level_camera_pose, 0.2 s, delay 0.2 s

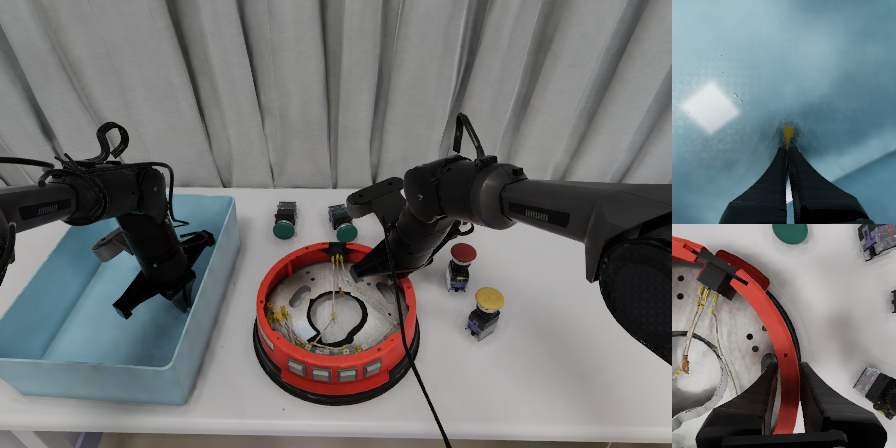R 82 491 454, -12 94 32, 88 -5 47, 17. L -232 535 434, 3 100 4, 56 -5 83, 1. Camera 552, 0 66 75, 100 1 0
R521623363488594532588495547017 L442634359503600504556495583001

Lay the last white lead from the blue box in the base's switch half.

R521624363489595530589496545013 L443604352503598518578486561000
